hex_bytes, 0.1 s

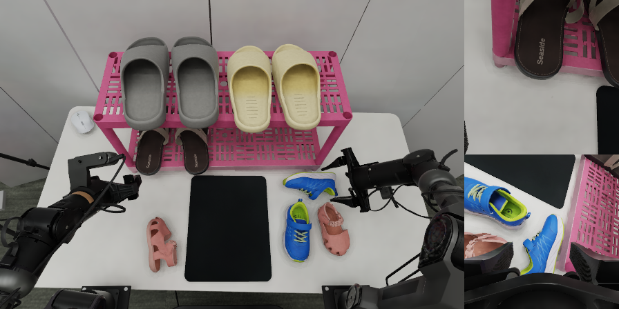R 279 730 294, -59 80 15, -27 -37 89, 79. L -265 646 259, 12 76 64, 97 -22 8, 98. Camera 866, 1 89 46, 100 -1 0

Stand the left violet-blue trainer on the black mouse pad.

7A68138147D58438BA336800800800800800800003
